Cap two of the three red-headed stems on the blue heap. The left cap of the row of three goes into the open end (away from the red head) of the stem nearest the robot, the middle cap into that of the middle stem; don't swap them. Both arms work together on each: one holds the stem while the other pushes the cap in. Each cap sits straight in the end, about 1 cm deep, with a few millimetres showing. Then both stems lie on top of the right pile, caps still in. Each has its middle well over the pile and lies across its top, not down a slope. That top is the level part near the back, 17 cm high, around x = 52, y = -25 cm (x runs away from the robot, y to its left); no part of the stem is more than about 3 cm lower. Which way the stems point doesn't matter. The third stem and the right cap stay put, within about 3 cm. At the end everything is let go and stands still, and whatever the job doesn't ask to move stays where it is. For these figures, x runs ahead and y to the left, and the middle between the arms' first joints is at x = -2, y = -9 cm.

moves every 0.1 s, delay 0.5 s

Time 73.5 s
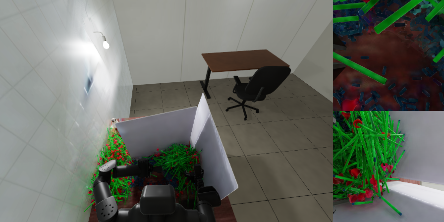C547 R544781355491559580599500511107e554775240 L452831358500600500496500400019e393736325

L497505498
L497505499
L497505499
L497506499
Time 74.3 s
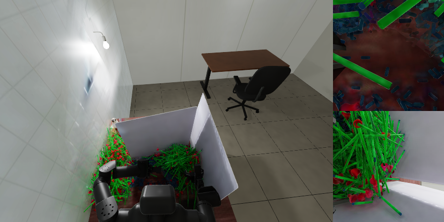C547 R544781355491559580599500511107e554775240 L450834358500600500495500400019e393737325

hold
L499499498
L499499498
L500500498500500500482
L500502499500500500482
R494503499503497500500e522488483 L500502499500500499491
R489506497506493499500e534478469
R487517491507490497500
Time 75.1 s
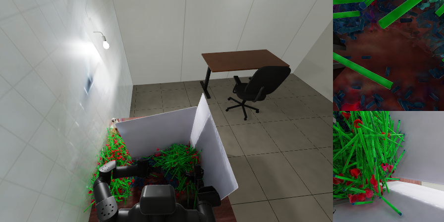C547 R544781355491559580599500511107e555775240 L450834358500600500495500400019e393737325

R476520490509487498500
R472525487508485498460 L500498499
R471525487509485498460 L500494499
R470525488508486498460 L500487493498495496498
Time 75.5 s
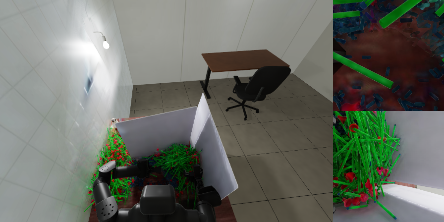C547 R542780356488555583599499514107e559772236 L450834358500600500495500400003e392737325

R468526488507486497460 L501480488496490491498
R479517493505491498460 L501486492497492493498
R479517494503492499461 L502488493498493494498
R473516495506490497476 L504486490497491493498
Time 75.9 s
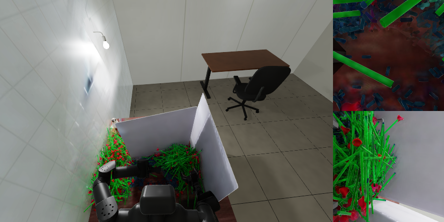C547 R533785354474541588595492532089e571761225 L450834358500600500495500400003e392737324

R473518494505490497489 L502487491497491493498
R472518495503490497500 L503488492497491493498
R470518496503490497500 L503487491497490493498
R468518496503490497500 L503486492497490493498
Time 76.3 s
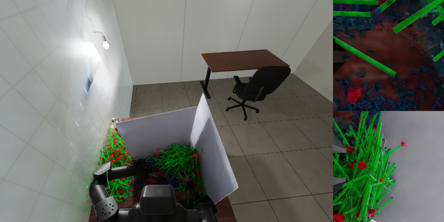C547 R523793351461533586588485545032e576758224 L450828354509600496506496400003e386737320

R468519497500491496500 L503487492497491493498
R468518499499492495500 L503487492497491494498
R467516500499492495500 L504487491497490494498
R467516501497492495500 L504486492497490493498
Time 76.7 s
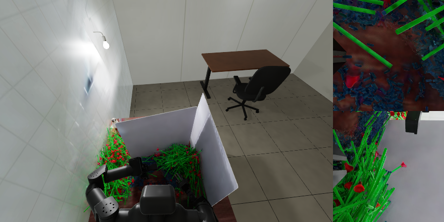C547 R511799348450529582580477556015e576761229 L451823350519598493519490402003e381738315

R467515503495493494500 L504487492496490494498e491497491
R467514504495493494500 L503487493496490494498e491495493
R465511506494492493500 L503485496497489494498
R466512508493492492500 L504485494496488494498
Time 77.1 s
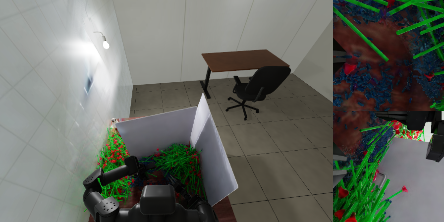C547 R498807347442532575570472566015e574766235 L453818346529595492531483406003e378740310

R471505508495494494500 L504488493497490495498
R472506510493493493500 L503486494496489495498
R468508512490491491500 L506482491494487494498e489491491
R478500512495494495500 L503488497497491496498e490489495
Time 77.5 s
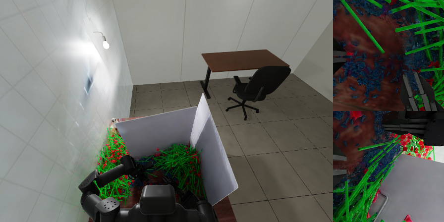C547 R485815348438544565559472575015e569771244 L455812343539592492542474413003e375741306

R479499513496493495500 L501488496496491497498
R476507513491491491500 L507481492493487495498
R470499521491489490500 L507478492492485494498
R472497522492488490500e480488569 L507477492492485495498
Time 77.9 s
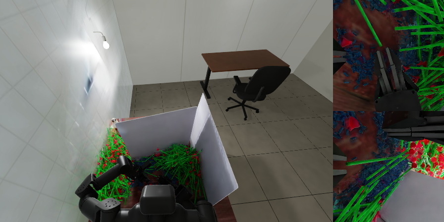C547 R473820350438559552548476585015e562776256 L457806339547588493553465423003e372742301

R475496524493487491500e482481569 L506481494493488497498
R479496524493487492500 L505486495494492497498
R487496517496493495500 L503492497497496498498
R491497514497494495500 L500498499
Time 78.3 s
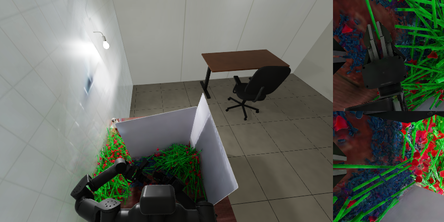C547 R464822355439571536534482592015e554777274 L460799336554584494563455437003e368738298

R490500510496492495500
R490496514498493496500e490480531
R492497510497495497500e493481526
R497498509499496497500
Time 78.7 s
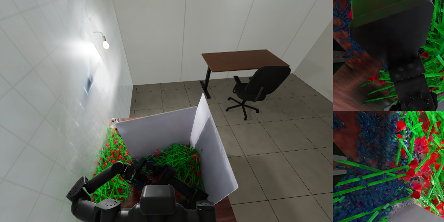C547 R454821362443581517516491598015e546771298 L463791333560580495569446451003e366736296

R496498506499497498500
R496499504498497498500
R495498505499496499500
R496499506499496499500
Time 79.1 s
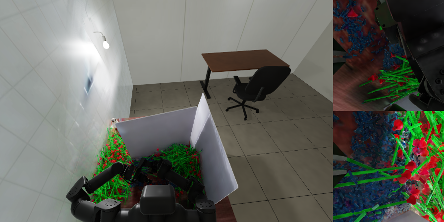C547 R450821366447584507507496600015e541765308 L463791333560580495569446452003e365736295

R496499505498497498500e496486515
R496498504e497486514
R500498505
hold
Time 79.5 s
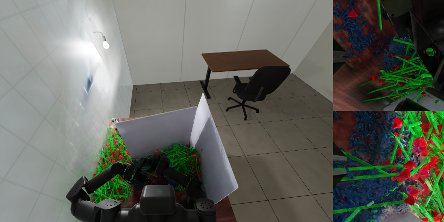C547 R448820368449586502501498600015e538761314 L462791333560580495569446452003e365736295

hold
hold
hold
R500503501
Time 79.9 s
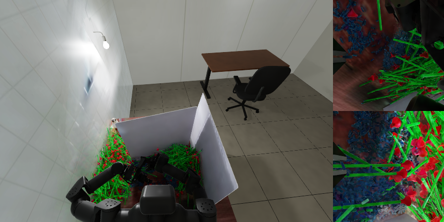C547 R447819370450587499498500600015e537756318 L462791333560580495569446452003e365736295

R500506501
R499507499500499500500
R498504498
R498505498e500496504
R498506498e500495505
R501506501
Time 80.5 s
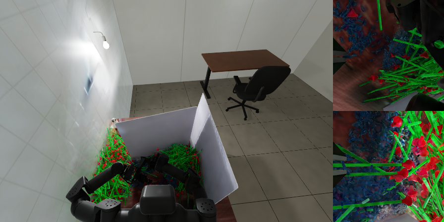C547 R447820370450587499498500600015e537756318 L462791333560580495569445452003e365736295

R501504501
R500504500
R499505499
R499507499
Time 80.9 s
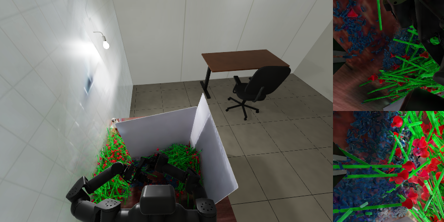C547 R446822369450586498497500600015e536756319 L462791333560580495569445452003e365736295

R499505498
R499503498e500495504
R499503499e500494505
R502502502
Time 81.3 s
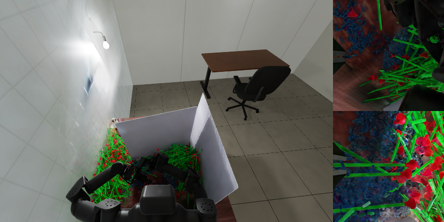C547 R447824370450587499497500600015e536755319 L462791333560580495569445452003e365736295

R501503501
R500503500
R500502500
R499502499
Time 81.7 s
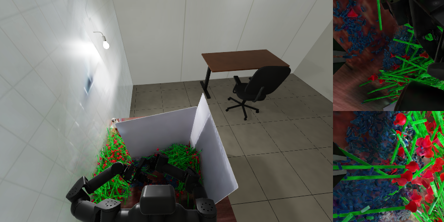C547 R446826369450586498497500600015e536755319 L462791333560580495569445452003e365736295

R499503499
R499503498e499496504
R500500500
R500500500500500500500
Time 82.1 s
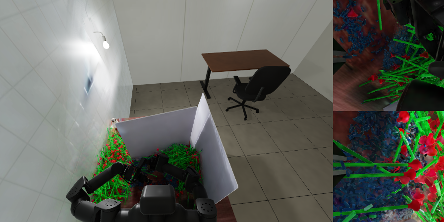C547 R447827370450587499497500600015e536754320 L462791333560580495569445452003e365736295

hold
hold
hold
R499501499500500500485
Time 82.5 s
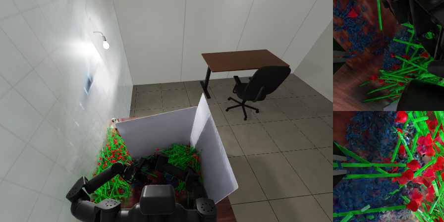C547 R446827370450586499497500600015e536754321 L462791333560580495569445452003e365736295

R500501499500500500485
R500501499500500500494
R500501499500500500494
R500501499500500500494
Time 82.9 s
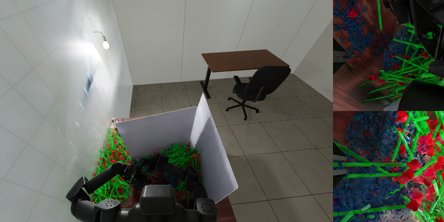C547 R446827370450586499497500600015e536753321 L462791333560580495569445452003e365736295

hold
R503493499
R506486500
R506480499497507502494
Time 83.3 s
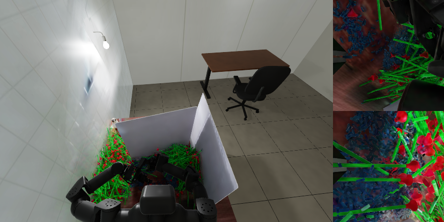C547 R446827370449586499497500600006e536753321 L462791333560580495569445452003e365736295

R506477498494514504494
R505480496493516505494
R505482497493516505494e511507493
R505482497493515506494e511508492
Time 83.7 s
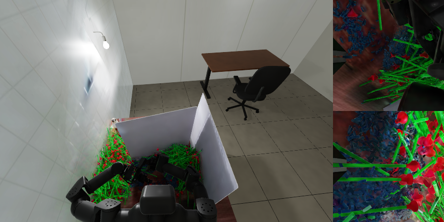C547 R447826369450586499497500600006e538754321 L462791333560580495569445452003e365736295

R507482499494515506494
R506485498493516507494
R505486497493516507494
R505486498493516508494
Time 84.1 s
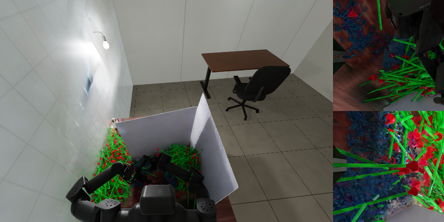C547 R450818368446584502517509598006e542756319 L462791333560580495569445452003e365736295

R504486497493515509494e502514482
R506488498493516508494e502513482
R508488500494516507494
R506488498494515508494
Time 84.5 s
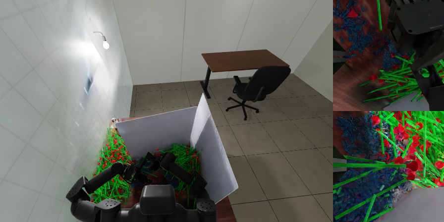C547 R453812368440580507538520590006e545761313 L462791333560580495569445452003e365736295

R505488497493515509494
R506489498493516509494e492513475
R506489498493516509494e492511475
R508491499494516508494
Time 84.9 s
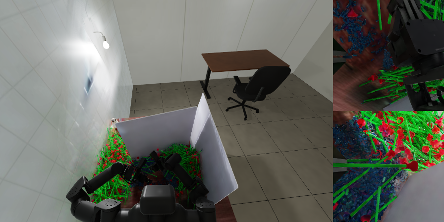C547 R455808367435574514555533577006e545767305 L462791333560580495569445452003e365736295

R506489496494516508494
R507490496494516508494
R507491497494515509494
R506491495494515509494
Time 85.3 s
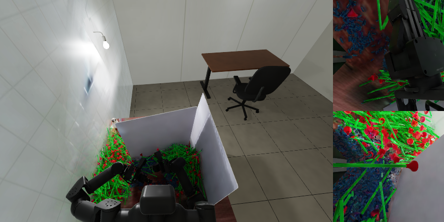C547 R458803366431568523566547559006e541773294 L462791333560580495569445452003e365736295

R507491494494515508494
R506490492494515508494e504505472
R506489492494515508494e504503471
R506490489494514508494
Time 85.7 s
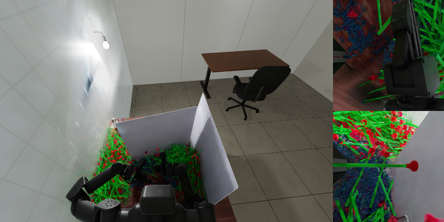C547 R461799365430563533571559538006e539777283 L462791333560580495569445452003e365736295

R505489488494515509494
R504489489495513508494e503500473
R502491489496509506494e507499480
R500495494498504502494
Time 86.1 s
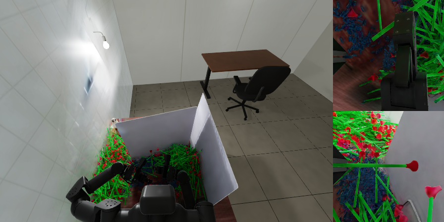C547 R464795363431558544569570516006e539779271 L462791333560580495569445452003e365736295

R499498497
R499497500
R499497500
R499498500
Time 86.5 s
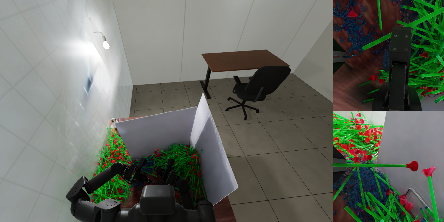C547 R466791359435554553562578496006e539780260 L462791333560580495569445452003e365736295

R499498501
hold
hold
hold
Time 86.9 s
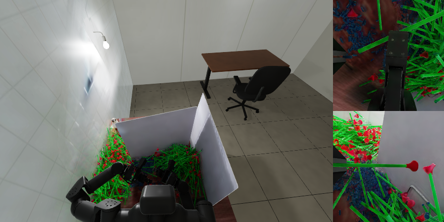C547 R466790358436554554561579494006e540780258 L462791333560580495569445452003e365736295

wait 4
L499499504
L498499509499501500498
L499499510
L500499507
L501499504
L501500504
L500501503
L498501503
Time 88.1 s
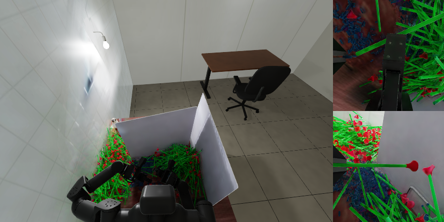C547 R466790358435554554561579494006e540780258 L462791335560580494569445452003e366736296

L498501502
L497502503
L498502503499498501498
L498501503498496501498
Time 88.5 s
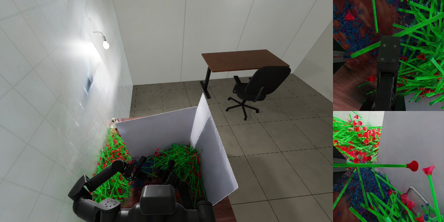C547 R466790358435554554561579494006e540780258 L462791337560580493568445452003e367736298

L500500503494491502498
L501499503491486502498
L502499503490485502498
L502499503490485502498
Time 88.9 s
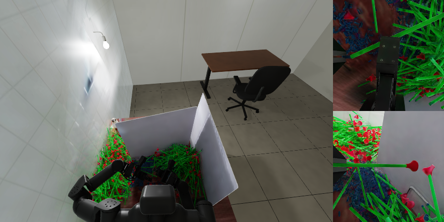C547 R466790358435554554561579494006e540780258 L462791337560579493568444453003e367736298

L503499503491487502498
L503499502491488501498
L502500502495494500498
L501501503
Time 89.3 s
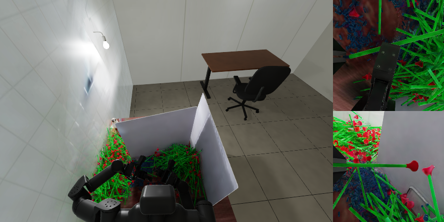C547 R466789358435554554561579494006e540780258 L463790337560580493575441469003e367736297

L500501503
L500500502
hold
L500500502
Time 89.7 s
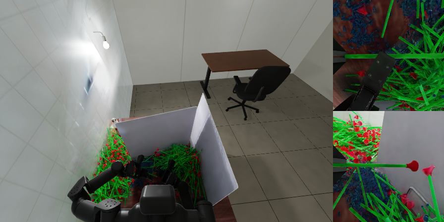C547 R466789358435554554561579494006e540780258 L464789339560580494579440491003e366736296

L500500502
L500500502
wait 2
L500500501500500501515
L500500501500500501515
L500499502500499500512
L499500500
L500500498
L500500498
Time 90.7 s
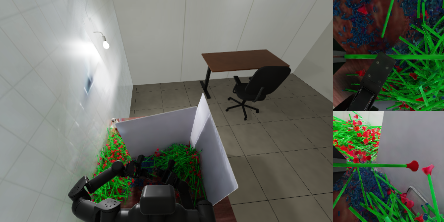C547 R466790358436554554561579494006e540780258 L464790339560580493580440491004e366737296

hold
L499499495
L498498492
R505498505500504500494e514500503 L496496490
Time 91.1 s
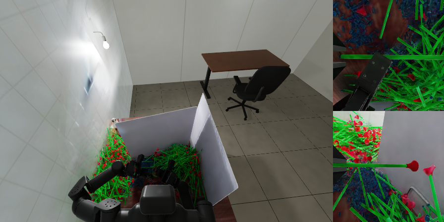C547 R466790358435554554561579494006e540780258 L464790340559580494580440492017e366736296

R509496509501508500494e517500502 L495494488
R513492514502512499494 L496503495503506501500
R517490518501516500494 L497512503505512503500
R519489519501517501494e498500498 L498517508506514504500
R520490519501517501494e502500502 L497519509508515505500
R520490519501516500494 L497519507508516505500
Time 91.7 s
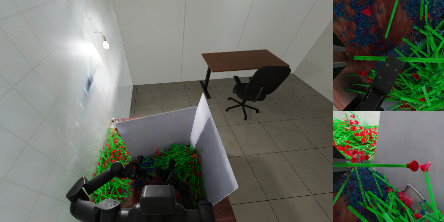C547 R468789359438554557561579491006e542780258 L463788336559580494580440492017e365735295

R519489520500517500494 L497518507507517505500
R520489520500517501494e492501509 L497517507506517505500
R520491520500517501494e498501513 L497517507507516505500
R522494521501517500494 L497517507507516505500
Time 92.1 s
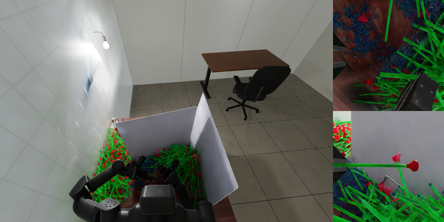C547 R476786367454553571557579478006e541780257 L461794337554584490580446473017e368737299

R520495521500517501494 L497516507506517505500
R522499520499517501494e501500524 L498515508507516505500
R522498521500516500494e503499527 L498515507507516505500e511496515
R522502521500516499494 L499515506506517505500e508491516
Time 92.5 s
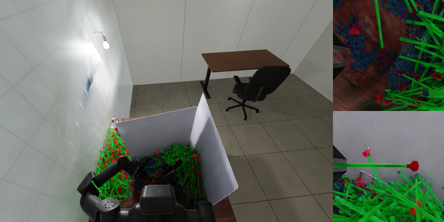C547 R486782376474553581550579464006e538780259 L459802339544589487573456448017e375741306

R522505522500517500494 L498515507507518507500
R522510521499517501494e502496531 L500514506507517507500
R523513521499516500494e503494533 L501514506506517506500
R514508514500509499494 L500508503503511503500e503482514
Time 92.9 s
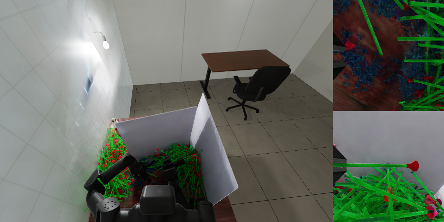C547 R496781384495553584538579452006e537780266 L457810342534593486561467428017e381744311

R508506509500505500494 L501508504504511504500e505480516
R509508507500506500494e504496515 L497513511507515507500
R506507505499505500494e510496517 L502514511506517507500
R501504503 L503513512505517506500
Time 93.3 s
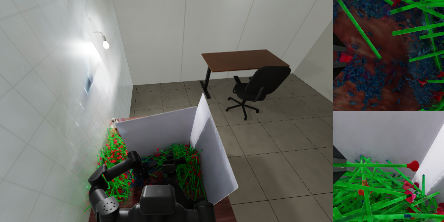C547 R507784393516554582524579443006e536779277 L457816345522597488544480412017e385741317

R498501501500499500514 L505512516506518506500
R500502500500499500506e512497510 L506512518506518507500
Re515496513 L507510516505514506500
R500499502 L506507515504511505500
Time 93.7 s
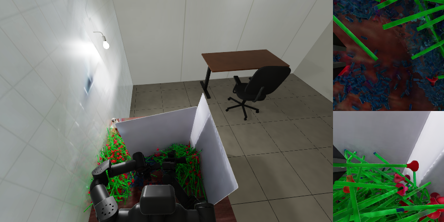C547 R512788396525555580518578441006e537777283 L457821348514599492527489404017e389735324

R497495498 L503503509502506503500e513491509
R498492494e509497508 L500500504e506493505
R496491493e511496510 L498500503
R496490496
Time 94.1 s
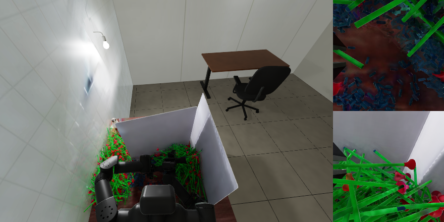C547 R512789396525555580518578440013e541776287 L460826354504600498503498400017e397730330

R496492496
R497494496
R497495497
R497495497e505497507
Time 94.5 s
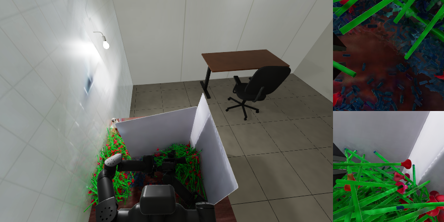C547 R511787395525556579518578440012e543775289 L461827357501600500495500400017e402728333

R496495496e506497508
R497495498
R499497499
hold
